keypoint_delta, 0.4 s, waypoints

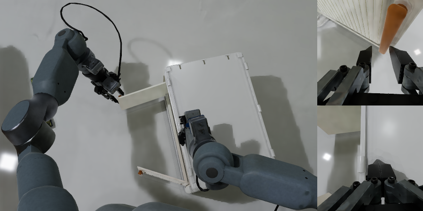R 86 1180 233, -13 87 48, 96 0 26, 0. L -133 1372 358, 48 79 -39, -64 0 -77, 24. Camera 1463, 0 97 24, 100 0 0

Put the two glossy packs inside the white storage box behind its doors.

R504512493504505492504504492 L499500499497500496503500502
